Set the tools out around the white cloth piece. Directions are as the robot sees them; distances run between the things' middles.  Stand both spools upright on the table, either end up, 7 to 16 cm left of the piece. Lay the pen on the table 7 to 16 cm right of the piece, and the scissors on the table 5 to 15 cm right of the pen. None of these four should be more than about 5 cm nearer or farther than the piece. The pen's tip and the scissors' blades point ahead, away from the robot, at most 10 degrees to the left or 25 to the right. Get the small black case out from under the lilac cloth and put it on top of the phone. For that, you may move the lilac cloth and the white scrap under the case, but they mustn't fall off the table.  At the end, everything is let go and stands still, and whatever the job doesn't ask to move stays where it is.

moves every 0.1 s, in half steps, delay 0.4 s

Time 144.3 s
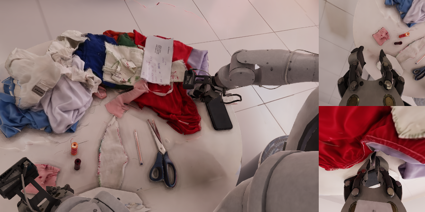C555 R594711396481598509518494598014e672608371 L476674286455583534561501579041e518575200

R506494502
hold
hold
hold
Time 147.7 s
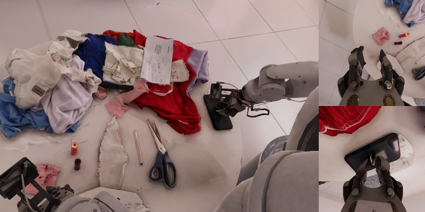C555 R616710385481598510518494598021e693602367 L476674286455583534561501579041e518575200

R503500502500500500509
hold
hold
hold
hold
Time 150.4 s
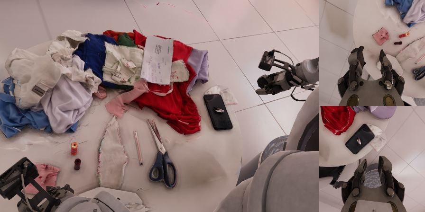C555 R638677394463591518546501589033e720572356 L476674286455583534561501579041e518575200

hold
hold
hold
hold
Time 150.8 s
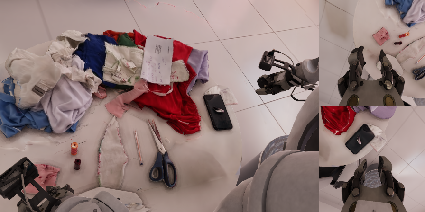C555 R638677394463591518546501589033e720572356 L476674286455583534561501579041e518575200

hold
hold
hold
hold
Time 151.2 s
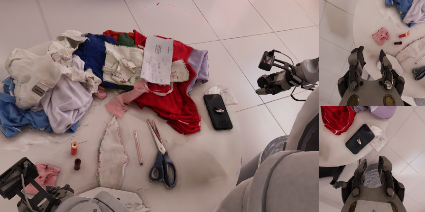C555 R638677394463591518546501589033e720572356 L476674286455583534561501579041e518575200

done
